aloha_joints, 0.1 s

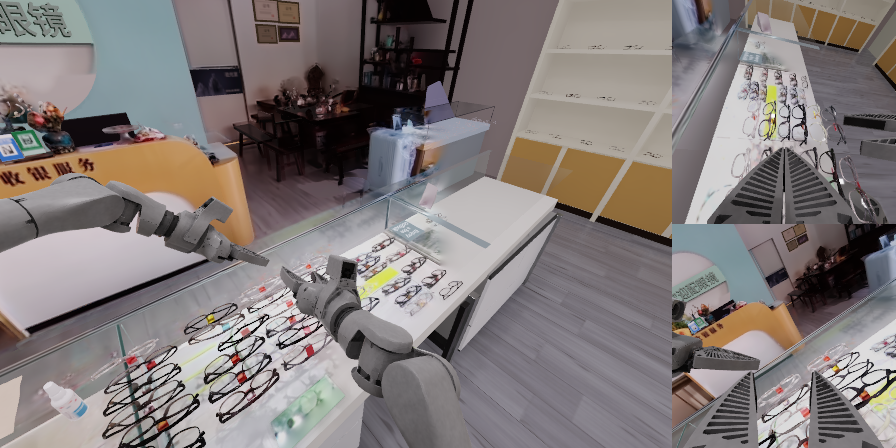R joints -68 10 -25 -128 15 -45 -9, 550 113 178, 82 47 -32, 30 -84 -45, 74. L joints -19 71 79 -87 -63 33 -46, 613 217 163, 31 -65 -69, -78 -59 21, 0. Base. Camera 54 23 649, 84 0 -55, 0 -100 0
[-0.336, 1.237, 1.377, -1.520, -1.092, 0.575, -0.808, 0.00, -1.179, 0.176, -0.433, -2.232, 0.269, -0.789, -0.155, 0.61, 0.000, 0.000, 0.000]

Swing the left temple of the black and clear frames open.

[-0.352, 1.227, 1.387, -1.504, -1.067, 0.610, -0.835, 0.31, -1.179, 0.176, -0.433, -2.232, 0.269, -0.789, -0.155, 0.61, 0.000, 0.000, 0.000]
